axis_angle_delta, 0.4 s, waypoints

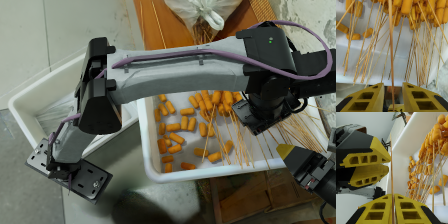R 210 -116 193, 32 93 -18, 30 -28 -91, 2. L 246 -58 205, 18 -16 -97, 81 -54 24, 21. Camera -78 -16 802, 38 21 -90, 47 -88 0

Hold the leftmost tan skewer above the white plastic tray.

right position: 0.1 0.0 0.2; rotation: 0.25 -0.97 -0.01 0.3; gripper: 0.0
left position: -0.3 0.2 1.3; rotation: 0.23 -0.18 -0.96 0.5; gripper: 2.2
